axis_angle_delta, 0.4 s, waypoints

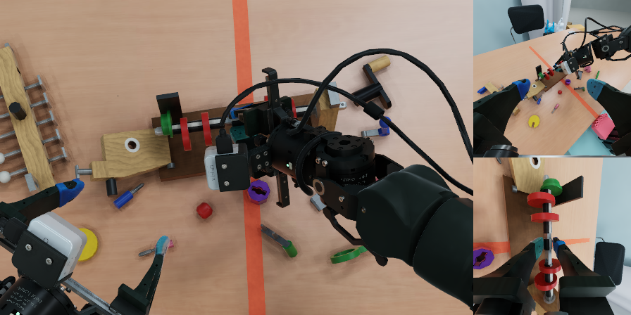R 348 5 64, 55 53 -64, 73 7 68, 14. L 203 128 218, 75 -57 -34, -60 -80 3, 92. Camera 40 25 918, 30 -2 -95, -6 -100 0

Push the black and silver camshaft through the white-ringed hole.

right position: 0.0 -0.8 0.0; rotation: 0.43 -0.72 0.55 0.2; gripper: 0.0
